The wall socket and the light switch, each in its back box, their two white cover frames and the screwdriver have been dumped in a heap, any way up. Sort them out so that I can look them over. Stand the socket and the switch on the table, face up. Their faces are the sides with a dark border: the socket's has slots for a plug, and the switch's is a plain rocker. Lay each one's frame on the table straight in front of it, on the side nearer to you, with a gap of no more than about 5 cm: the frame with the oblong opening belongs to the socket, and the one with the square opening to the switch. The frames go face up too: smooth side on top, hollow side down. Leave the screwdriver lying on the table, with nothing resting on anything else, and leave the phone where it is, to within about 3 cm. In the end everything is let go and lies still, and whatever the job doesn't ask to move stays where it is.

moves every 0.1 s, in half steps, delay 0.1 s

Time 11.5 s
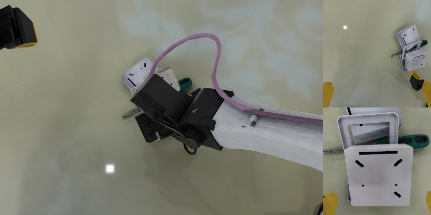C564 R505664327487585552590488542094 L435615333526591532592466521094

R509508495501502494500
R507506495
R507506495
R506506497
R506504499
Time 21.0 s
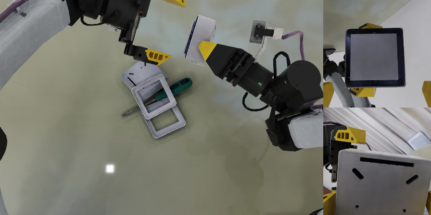C564 R521631349419487558527578556089 L508623351590544496528450582094

hold
L508508499
L516512498498502500500
L519514496
L518512498
L516510502
L516508504
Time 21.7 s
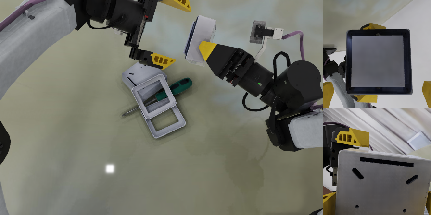C564 R521631349419487558527578556089 L511626350590544494529451582094

L516508504
L516508504
L514508503
L510506505
L504506504
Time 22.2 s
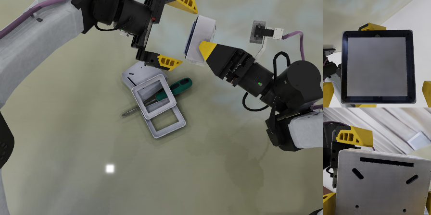C564 R521631349419487558527578556089 L514627350590544494529451582094

L502504504
L500504504
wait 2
L502504502
L506504503
L512508501498502500500
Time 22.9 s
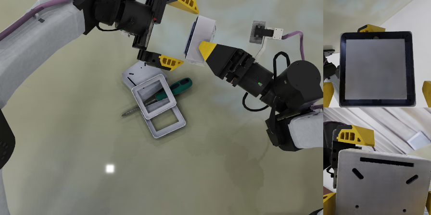C564 R521631349419487558527579555089 L514627351590544495529451582094

L516510500
L520508500
L520500502500504496500
L518496502
L518494504
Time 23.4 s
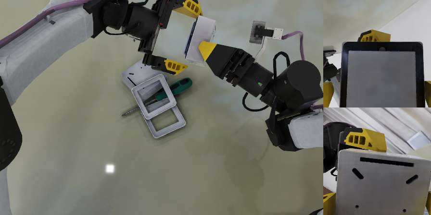C564 R521631349419488558527579555089 L517631350589544493530453583094

L518492502503504494500
L520490502503504494500
L516488502503504494500
L510484501502504496500
L508478501503504494500
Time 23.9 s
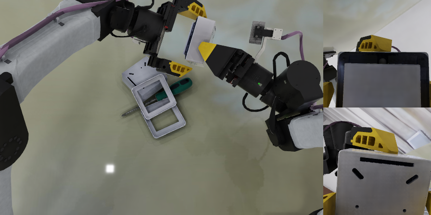C564 R521632349419488558527579555089 L519634351589544492531454583094

L506476501503502494500
L504478498
L504480498
L504480498502504496500
L504482498502504496477
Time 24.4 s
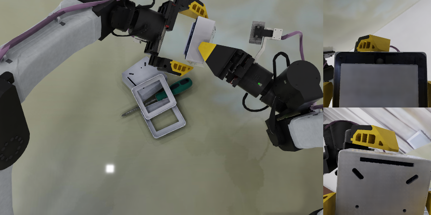C564 R521632349419488558527579555089 L520633351590544492530453583094

L502488496502502498477
R496502498 L500498498500502498487
R496502498 L498498498500502498487
R496502498 L498498498500502500487
hold
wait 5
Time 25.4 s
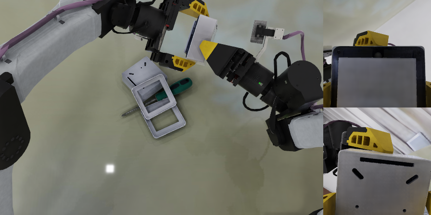C564 R522631349420487558528578555089 L520632351590543491531452582086

L500498496
L500498496
hold
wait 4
R500500500500500500514
R500500502500500500506
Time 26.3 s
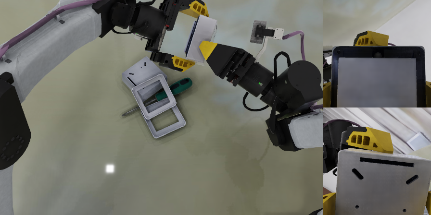C564 R522631349420487558528578556089 L520632351590543491531452582086

R500500502500500500505
L502498504
R504500504 L501498506
R502498504 L501498508
R513502495 L493498509
R525504487 L487498513
R545508470 L472502517506498503490
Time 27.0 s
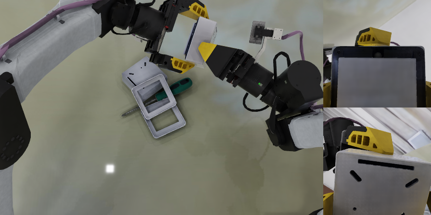C564 R522631349419487557527578556094 L520632350590543489532454583086

R565510458500502498500 L458506522508500505490
R568508469497504490500 L438514532515504516490
R558496480496504483500 L429526541524508525490
R544488498493504471500 L428548539528514537490
R539500512484506460500 L423572530527516547490
